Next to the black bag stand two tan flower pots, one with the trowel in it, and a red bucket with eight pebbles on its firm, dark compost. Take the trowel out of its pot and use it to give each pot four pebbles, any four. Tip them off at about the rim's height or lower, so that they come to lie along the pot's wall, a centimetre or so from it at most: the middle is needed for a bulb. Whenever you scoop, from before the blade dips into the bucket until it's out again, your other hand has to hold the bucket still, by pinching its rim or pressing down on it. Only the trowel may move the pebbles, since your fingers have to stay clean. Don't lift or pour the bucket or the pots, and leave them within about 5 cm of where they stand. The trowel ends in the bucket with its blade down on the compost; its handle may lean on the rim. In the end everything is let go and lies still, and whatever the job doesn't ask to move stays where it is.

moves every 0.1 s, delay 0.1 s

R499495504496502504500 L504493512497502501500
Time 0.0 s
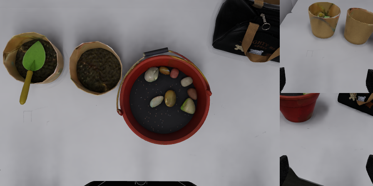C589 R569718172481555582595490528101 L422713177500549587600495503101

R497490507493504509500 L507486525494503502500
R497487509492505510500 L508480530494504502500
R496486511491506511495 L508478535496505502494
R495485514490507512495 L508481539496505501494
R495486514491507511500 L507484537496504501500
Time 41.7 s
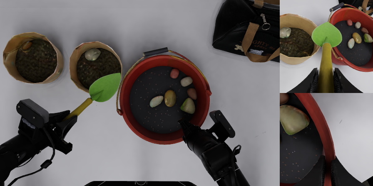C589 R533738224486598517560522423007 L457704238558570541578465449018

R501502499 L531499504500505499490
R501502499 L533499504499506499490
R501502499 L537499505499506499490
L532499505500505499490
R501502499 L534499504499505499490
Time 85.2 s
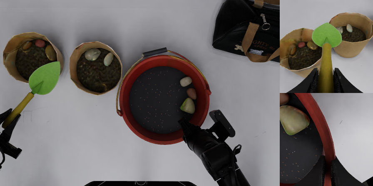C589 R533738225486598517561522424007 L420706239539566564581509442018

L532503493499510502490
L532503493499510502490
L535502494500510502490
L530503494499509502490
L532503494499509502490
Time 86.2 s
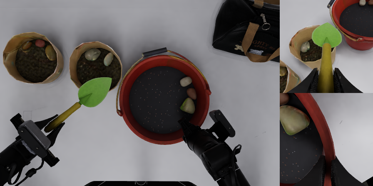C589 R533738225486598517561522424007 L449706235552567552559516421018

L533499498501509502490
L537500499500510502490
L532503500500508502490
L533503500500509502490
L537503500500510503490
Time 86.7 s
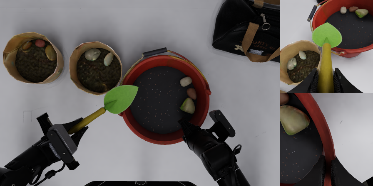C589 R533738225486598517561522424007 L463704234558567547547519414018

L533503500500509503490
L535503500500509502490
L538504501500509502490
L534504501500508502490
L532513501500508502490
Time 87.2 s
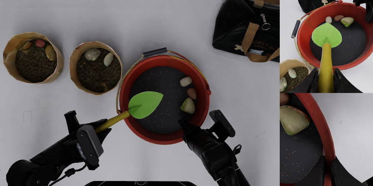C589 R533738225486598517561522424007 L478704233562568540534523409018

L532522501501508503490
L523534502500506502490
L513543503500503502490
L506546502
L506543501
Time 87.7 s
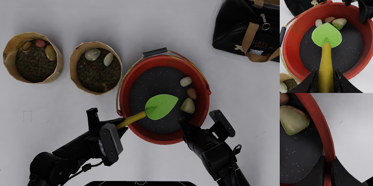C589 R533738225486598517561522424007 L487714233563569536526525407018

L507531500
L508523499
L515514497
L521509494
L524507493
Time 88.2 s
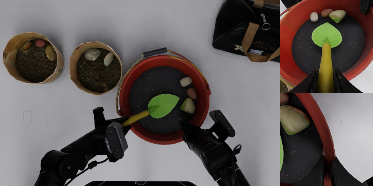C589 R533738225486598517561522424007 L490723233563568537526526407018

L523507493
L522505495
L521504496
L521504496
L521503496
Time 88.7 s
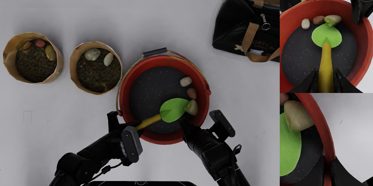C589 R533738225486598517561522424007 L499724230563569536526525407018

L516502497
L511502498
L506503499497499498490
L504503499496498496490
L503504499494498495490
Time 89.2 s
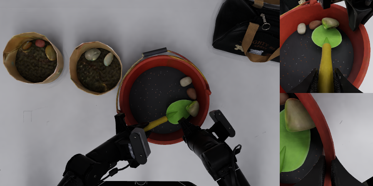C589 R533738225486598517561522424007 L502724229563569535527524407018

L502504499493497494490
L501504498492497493490
L500504497491496493490
L499504497491497492490
L498504496490497492490
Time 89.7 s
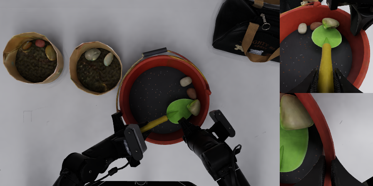C589 R533738225486598517561522424007 L502724230567566534534514407018

L498499495490497489490
L499494494489496487490
L499487493490497486490
L499481493492498486490
L498474494496500489490
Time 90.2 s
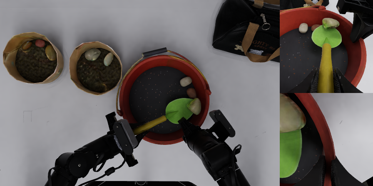C589 R533738225486598517561522424007 L500723230574559532542497409018

L497470494498501492490
L498478494499502495490
L501486496499502497490
L502493497
L502496497
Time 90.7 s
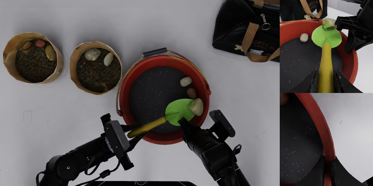C589 R533738225486598517561522424007 L499716229579553532542492410018

L502496497
L502497497
L501497498
L500498499
hold
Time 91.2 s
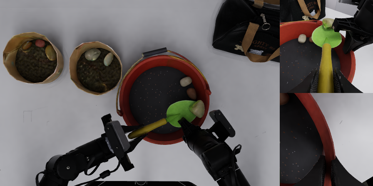C589 R533738225486598517561522424007 L500715228579553530541491409018

hold
hold
L485500503500497500490
L471499506500495500490
L468501506500495500490
L465502506500495500490
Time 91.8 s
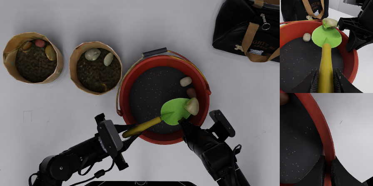C589 R533738225486598517561522424007 L494714230578552533544491411018

L463503505500495500490
L468502503500496500490
L466502504500496500490
L464502505499495499490
L470503503499496499490
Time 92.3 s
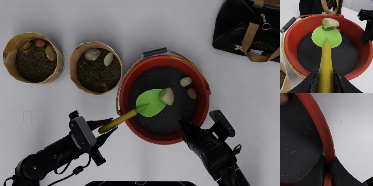C589 R533738225486598517561522424007 L479713233575553540551492414018

L468503505499496499490
L465503506500496499490
L470503504500497499490
L468504504500496499490
L466505505499495499490
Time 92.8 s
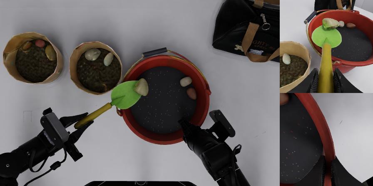C589 R533738225486598517561522424007 L463714236572553546557493418018

L472504504499496499490
L469505506499496499490
L466506507499495499490
L471506506499496498490
L469508509499496499490
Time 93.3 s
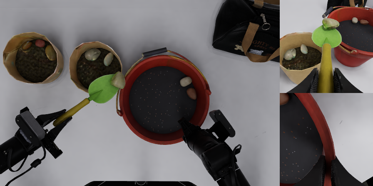C589 R533738225486598517561522424007 L449714239568553551563493423018

L466509511500497499490
L472508509500498498490
L479519511499501499490
L485530513499505499490
L490530512499506499490
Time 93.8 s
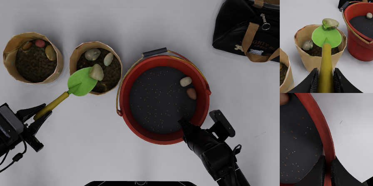C589 R533738225486598517561522424007 L436718243565554553566494425018

L501520511497508504490
L511510512496509510490
L521502511495510514490
L526500510494510517490
L527501511494509518490
